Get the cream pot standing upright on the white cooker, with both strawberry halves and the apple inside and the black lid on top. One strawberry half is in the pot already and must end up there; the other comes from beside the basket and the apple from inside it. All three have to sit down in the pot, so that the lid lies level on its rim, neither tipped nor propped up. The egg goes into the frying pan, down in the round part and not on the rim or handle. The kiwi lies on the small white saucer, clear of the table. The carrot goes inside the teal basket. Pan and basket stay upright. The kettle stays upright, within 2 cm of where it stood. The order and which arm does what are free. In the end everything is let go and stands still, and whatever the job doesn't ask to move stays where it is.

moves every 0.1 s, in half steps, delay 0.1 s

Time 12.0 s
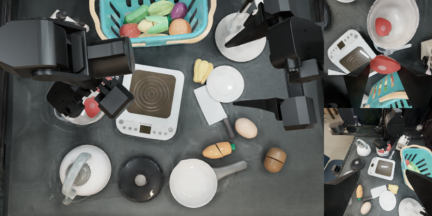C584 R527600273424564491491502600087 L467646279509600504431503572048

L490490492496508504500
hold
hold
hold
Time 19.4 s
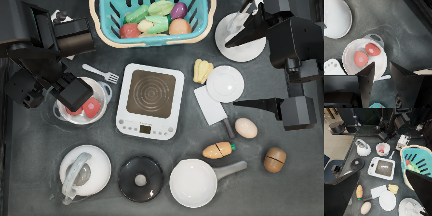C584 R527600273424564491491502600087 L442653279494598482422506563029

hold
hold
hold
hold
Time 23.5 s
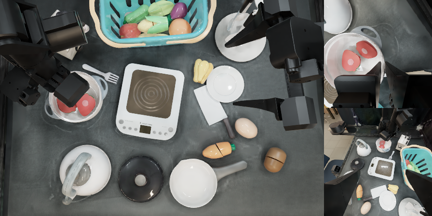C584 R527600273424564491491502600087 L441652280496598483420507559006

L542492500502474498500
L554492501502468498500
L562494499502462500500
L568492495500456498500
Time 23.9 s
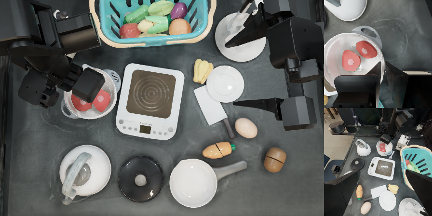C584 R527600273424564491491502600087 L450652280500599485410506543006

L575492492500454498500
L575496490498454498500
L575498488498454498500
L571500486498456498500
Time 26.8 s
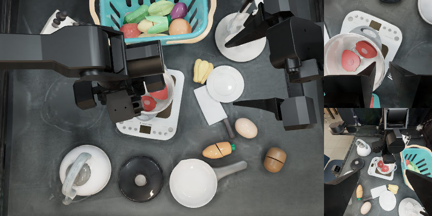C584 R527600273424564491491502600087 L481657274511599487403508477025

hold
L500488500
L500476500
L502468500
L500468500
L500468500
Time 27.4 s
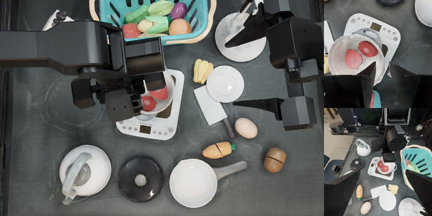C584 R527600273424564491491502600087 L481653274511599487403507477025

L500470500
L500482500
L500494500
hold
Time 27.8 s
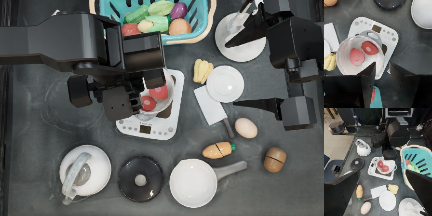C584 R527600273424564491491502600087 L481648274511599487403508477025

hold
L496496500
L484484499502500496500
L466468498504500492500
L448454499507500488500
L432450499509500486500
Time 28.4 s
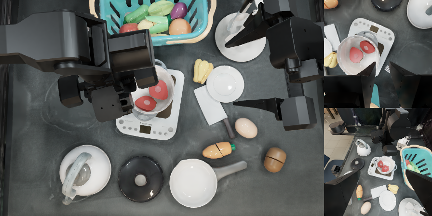C584 R527600273424564491491502600087 L477644273514598489403512477025

L420450500509500484500
L410456500509498484500
L406466499511498485500
L404474499511498483500
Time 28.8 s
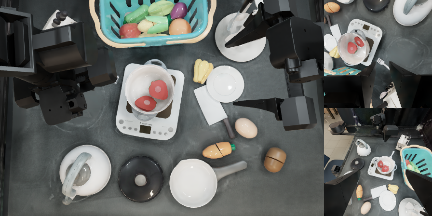C584 R527600273424564491491502600087 L460633273525597495405523478025

L408484501509498482500
L416496502509498482500
L428504502509498484500
L442508501507498488500
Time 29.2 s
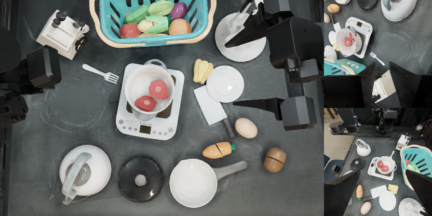C584 R527600273424564491491502600087 L443630273537593501409536479025

L458508500504498490500
L476506501502498494500
L490504501
hold
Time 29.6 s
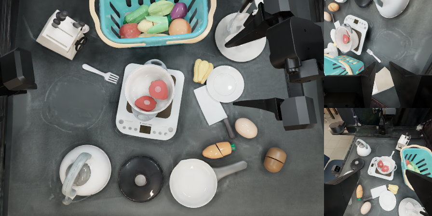C584 R527600273424564491491502600087 L435632273542591504412542479025

hold
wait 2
R494502504498502498500
R479506511494508496500
R459514524491516490500
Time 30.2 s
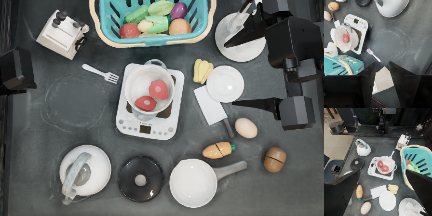C584 R526601273424565492492503600087 L435632273542591505412542479025

R438526539485526485500
R423536554479532481500
R413550568475538479500
R408566582473544477500
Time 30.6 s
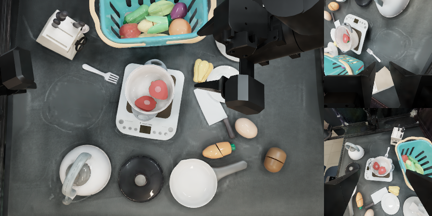C584 R513607282431573498512514598087 L435632274542591505412542479025

R409580594471548477500
R415592604471550477500
R426602610471550479500
R438608611473548481500
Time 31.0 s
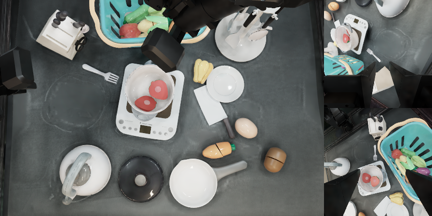C584 R495624301445583504546527584087 L435632274542591505412542479025

R455610606475546481500
R469602595477542483500
R480588579481536487500
R489566560486526491500
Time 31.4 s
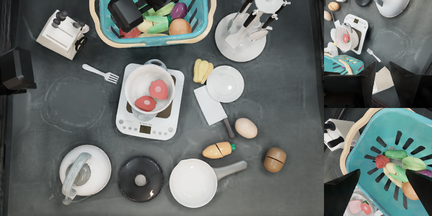C584 R487646321458591505574531560087 L435632274542591505412542479025

R494540534492516496500
R498514510496506498500
hold
hold
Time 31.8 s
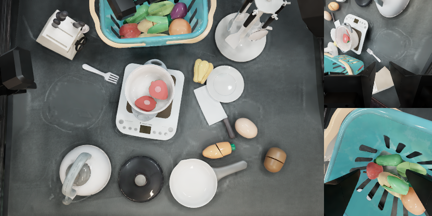C584 R486653327462592505580531551087 L435632274542591505412542479025

hold
hold
R494510500500500500478
R490522500500500498478
R488528499500500498491
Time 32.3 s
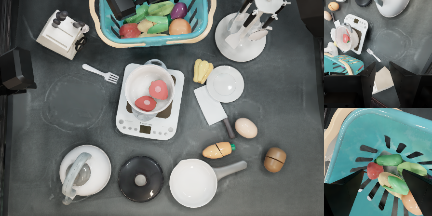C584 R486654327462592504580531551064 L435632274542591505412542479025

R490522500500500498509
R492518494496496500500
R491520490492494500500
R493520488490492500500
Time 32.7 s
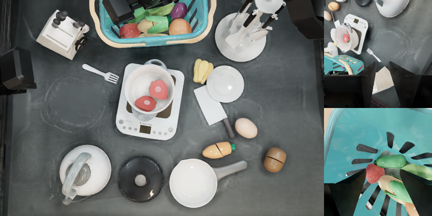C584 R484659326463593502580531551064 L435632274542591505412542479025

R493518488490494501500
R495514490492496502500
R496508494
R498510494496498500500
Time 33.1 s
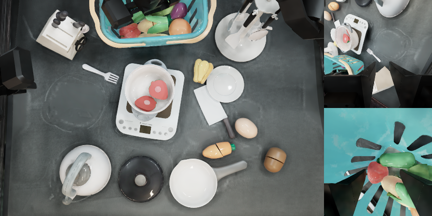C584 R483662324462592495578535552064 L435632274542591505412542479025

R496508492494498500500
R497510488494498500500
R497508490494498502500
R498508492
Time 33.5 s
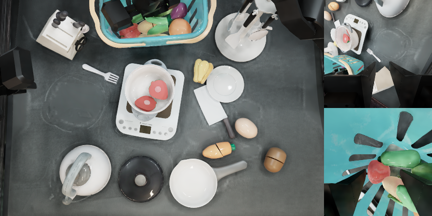C584 R482664322462592491577536552064 L435632274542591505412542479025

R498506492496498500500
R498502494
R498504494496498500500
R498504492
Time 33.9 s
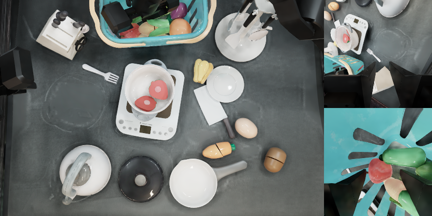C584 R482665321462592489577538552064 L435632274542591505412542479025

R498506494496500502500
R498508494496500500500
R498506494496498500500
R496502494496498500500
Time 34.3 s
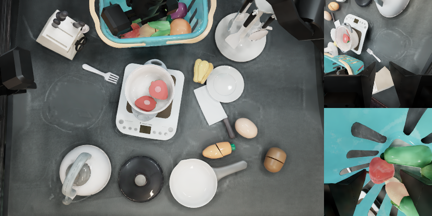C584 R481666320462591486576540551064 L435632274542591505412542479025

R498506492
R498506492496500500500
R498508492496498500500
R498506494
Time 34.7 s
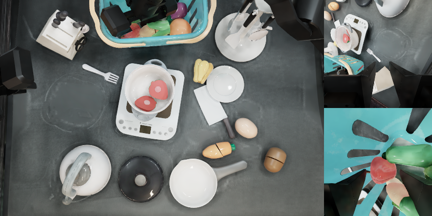C584 R481667319461591484576541551064 L435632274542591505412542479025

R500506496
R502504496
R502502496
hold
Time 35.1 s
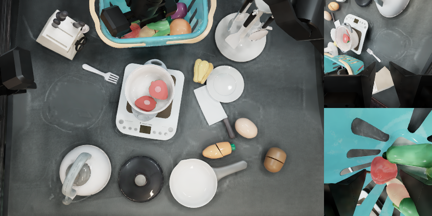C584 R481667318461591483576542550064 L435632274542591505412542479025

R500504498
hold
hold
hold
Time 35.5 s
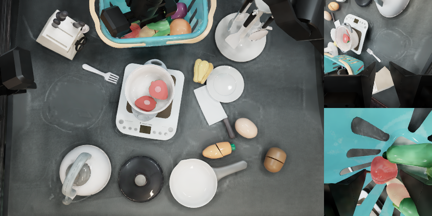C584 R481667318462591483576541551064 L435632274542591505412542479025

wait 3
R500500500498500500494
R500498500498500500494
R500500500500500500489
R500502502500502500489
R500500500500500500489
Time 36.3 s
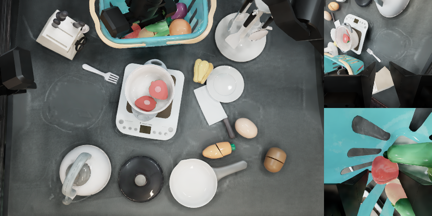C584 R480667318461591482575542550053 L435632274542591505412542479025

R502502502500500500489
R502500502500500500489
R500500502500500500489
R500500500500500500489
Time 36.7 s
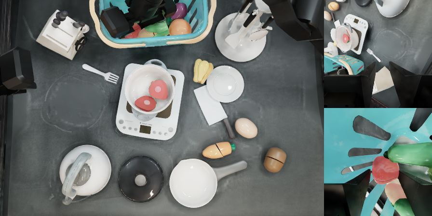C584 R480667318461590482575542550047 L435632274542591505412542479025

R500500500500500500494
R500502500500500500494
R500500502500500500494
R502500500500500500505
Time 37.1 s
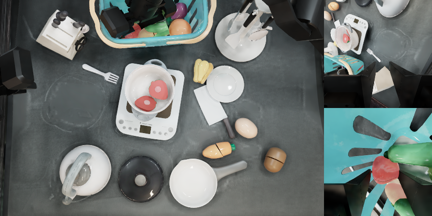C584 R480667318461590482575542550046 L435632274542591505412542479025

hold
hold
hold
hold
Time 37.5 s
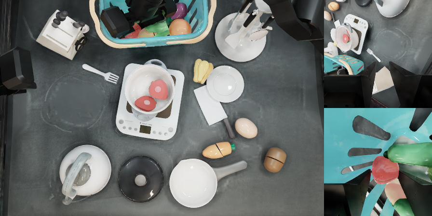C584 R480667318461590482575543550046 L435632274542591505412542479025

R498488496502502500500
R500478494502504502500
R500468496
R500478500
R498472498502504504500
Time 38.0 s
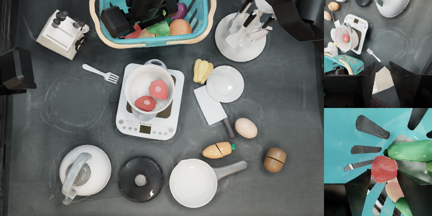C584 R481665317462591483576541549045 L435632274542591505412542479025

R500468498502504504500
R500464496504504504505
R502462498504504504500
R504462498502504504500
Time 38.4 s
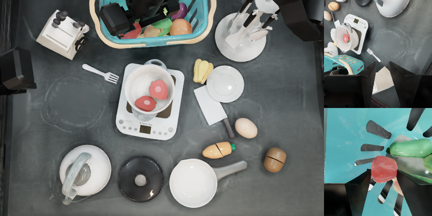C584 R481660316460591485577542548044 L435632274542591505412542479025

R506464498502504504500
R502476500
R500488500
R498492500
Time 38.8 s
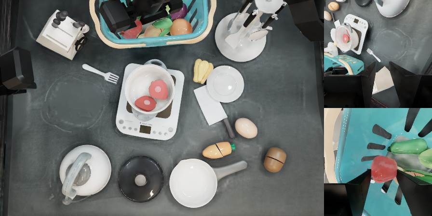C584 R482656316459590487578542547044 L435632274542591505412542479025

R498492500
R498492500
R498492500
R498494500
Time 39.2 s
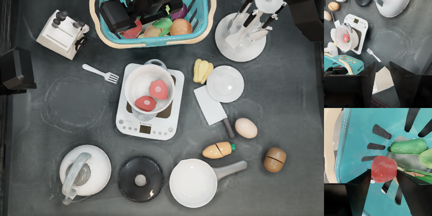C584 R482655316459590488578542547044 L435632274542591505412542479025

R498498500
hold
hold
hold
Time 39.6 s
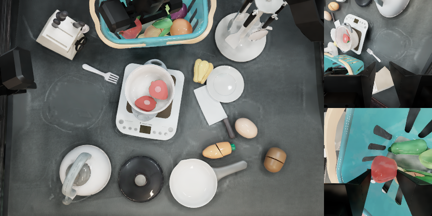C584 R482655316458590488577542547044 L435632274542591505412542479025

hold
R500470498502500504500
R504402492507500518500
R513324481512498535500
R529286471516498543500
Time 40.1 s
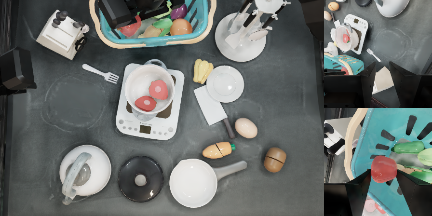C584 R483643315452587490574547549044 L435632274542591505412542479025

R542302470514498539500
R537368478509498526500
R517446489503500510500
R504494498
